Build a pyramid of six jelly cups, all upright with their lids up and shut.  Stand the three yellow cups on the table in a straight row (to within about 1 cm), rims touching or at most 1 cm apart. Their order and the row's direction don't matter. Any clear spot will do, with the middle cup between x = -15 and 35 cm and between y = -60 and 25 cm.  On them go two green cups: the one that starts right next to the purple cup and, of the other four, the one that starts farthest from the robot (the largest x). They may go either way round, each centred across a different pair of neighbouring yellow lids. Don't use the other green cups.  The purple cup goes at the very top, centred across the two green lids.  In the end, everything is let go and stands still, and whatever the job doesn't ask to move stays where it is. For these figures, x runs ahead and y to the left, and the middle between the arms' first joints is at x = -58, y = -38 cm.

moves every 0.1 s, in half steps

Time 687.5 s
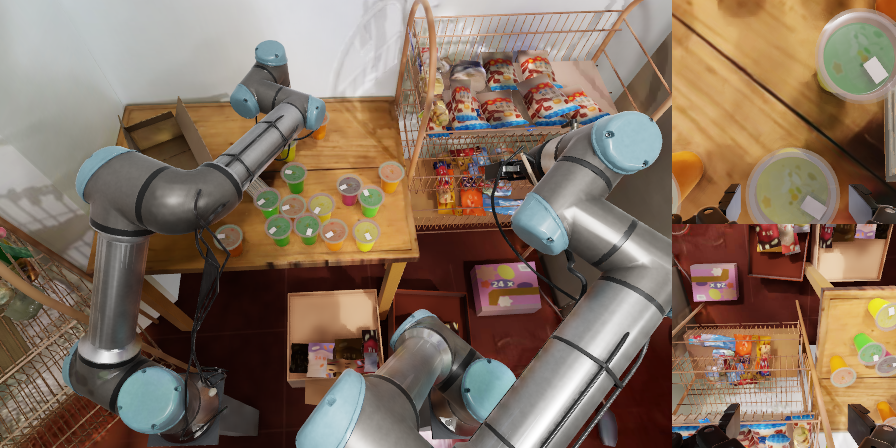C561 R587661369498589546400499497088 L461740460499600500425500434087

L500492500
L500496500
hold
hold
L525500484
L591498436
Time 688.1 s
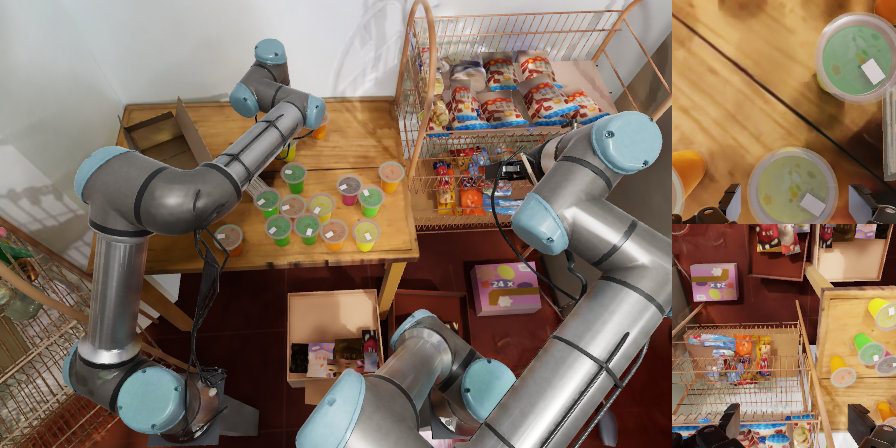C561 R587661369498589546400499497088 L462739459500600501425500434087

L679494360
L667496368
L723494295
L669496336
L703498263
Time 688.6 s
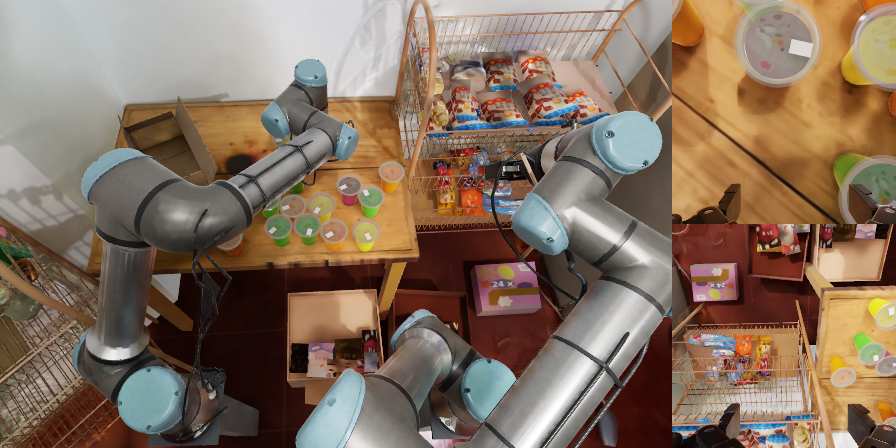C561 R587661369498589546400499497088 L489737437500600500425500434087

L651500310
L671502247
L624504301
L627508257
L587508317
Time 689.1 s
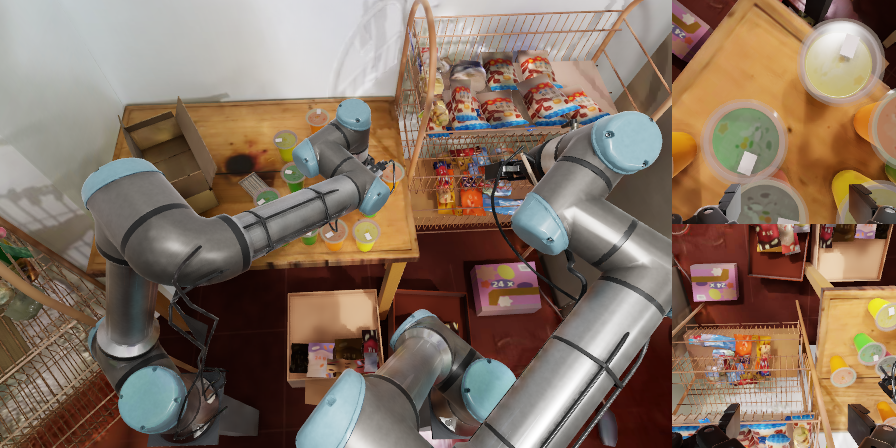C561 R587661369498589546400499497088 L512737404500600500425500434087

L580510301
L560510330
L542508374
L524506417
L512504456
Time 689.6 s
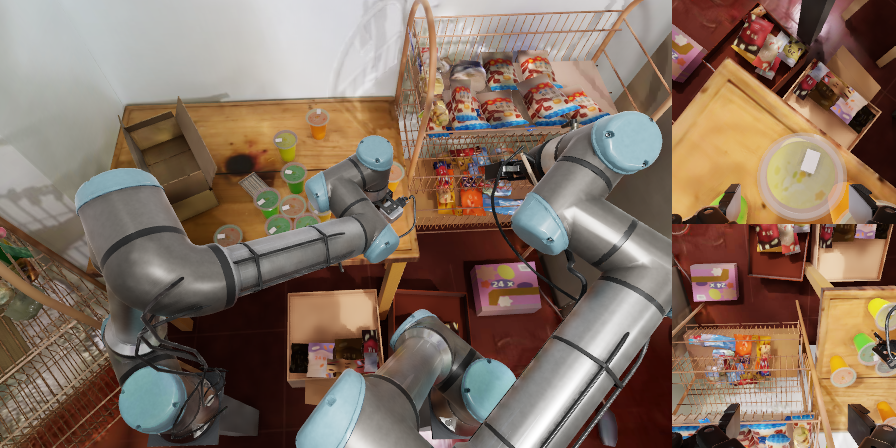C561 R587661369498589546400499497088 L521738382500600500425500434087

L504504478
L502504490
L501504496
L500504498
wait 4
L499512496
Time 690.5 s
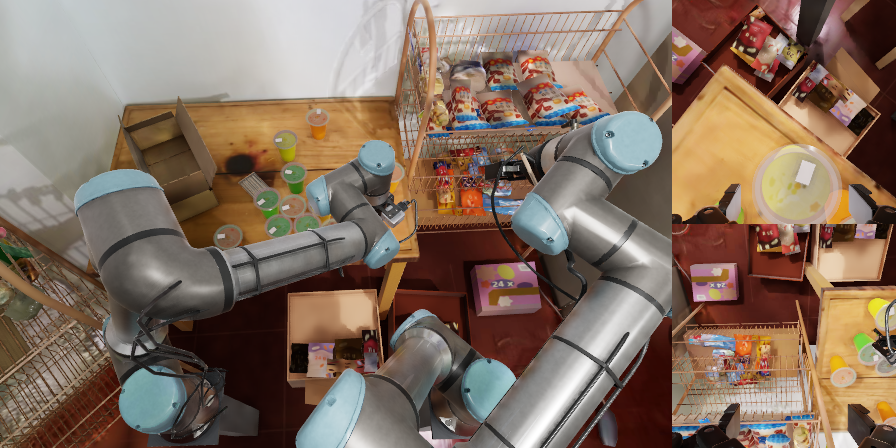C561 R587661369498589546400499497088 L521738380500600501425500434087

L497520493
L497530493
L499538496
L498542498
L500538500
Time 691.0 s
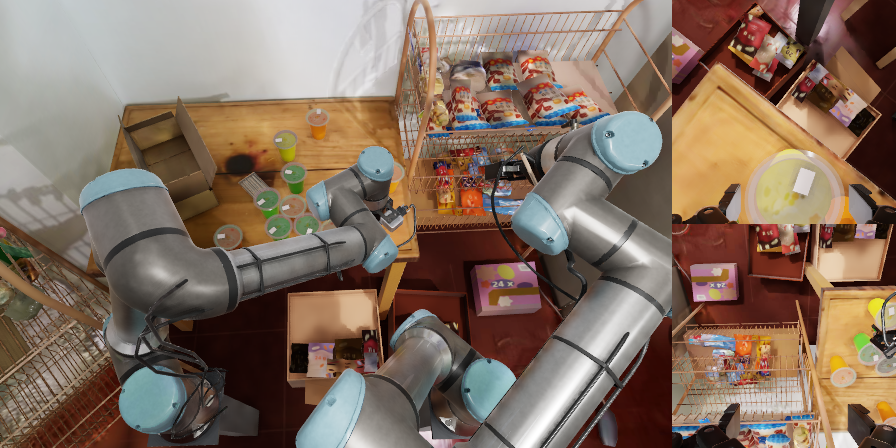C561 R587661369498589546400499497088 L521743379499600501425500434087

L500530500
L500524500
L500516500
L500510500
L500506500500500500460
